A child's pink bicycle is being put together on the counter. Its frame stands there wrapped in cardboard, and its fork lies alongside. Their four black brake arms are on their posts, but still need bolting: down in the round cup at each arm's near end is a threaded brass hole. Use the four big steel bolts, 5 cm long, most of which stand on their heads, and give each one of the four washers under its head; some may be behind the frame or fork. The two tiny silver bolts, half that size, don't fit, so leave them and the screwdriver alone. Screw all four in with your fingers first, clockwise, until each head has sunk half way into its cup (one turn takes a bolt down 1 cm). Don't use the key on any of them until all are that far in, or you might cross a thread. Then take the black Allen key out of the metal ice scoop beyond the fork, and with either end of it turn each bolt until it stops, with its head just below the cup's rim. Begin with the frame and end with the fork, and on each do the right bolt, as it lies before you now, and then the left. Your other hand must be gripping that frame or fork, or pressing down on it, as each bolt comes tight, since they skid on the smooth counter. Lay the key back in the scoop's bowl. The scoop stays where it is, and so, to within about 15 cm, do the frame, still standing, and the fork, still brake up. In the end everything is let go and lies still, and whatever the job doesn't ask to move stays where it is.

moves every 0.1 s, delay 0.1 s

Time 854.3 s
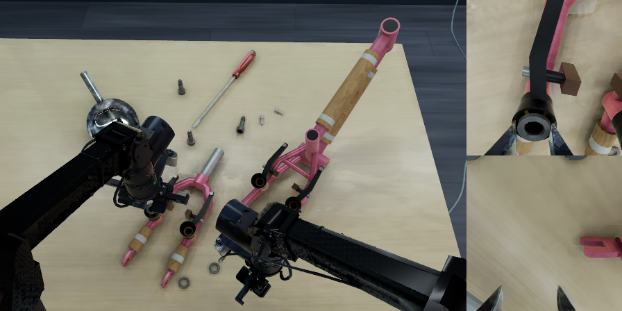C560 R518701300502600498562500579039 L459696334499600498596501473031

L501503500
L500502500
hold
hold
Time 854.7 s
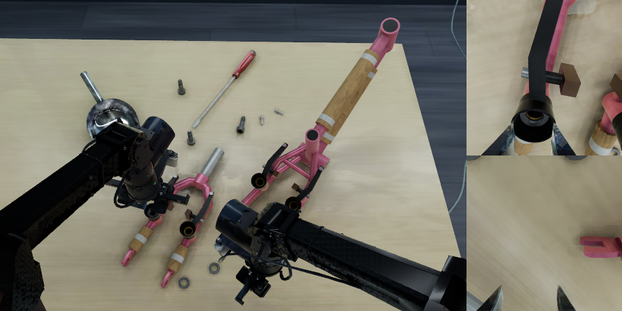C560 R518701300502600498562500579039 L460697334499600498596501473028

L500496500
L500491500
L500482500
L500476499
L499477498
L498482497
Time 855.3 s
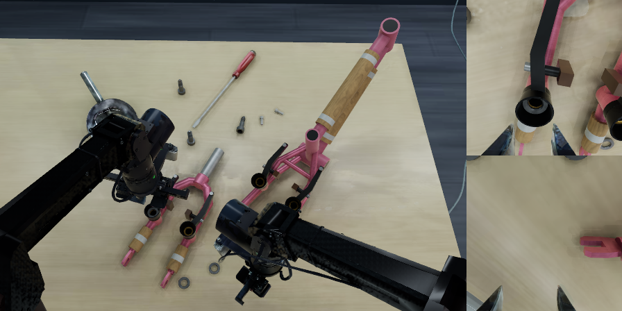C560 R518701300502600498562500579039 L460690335499600498596500473028

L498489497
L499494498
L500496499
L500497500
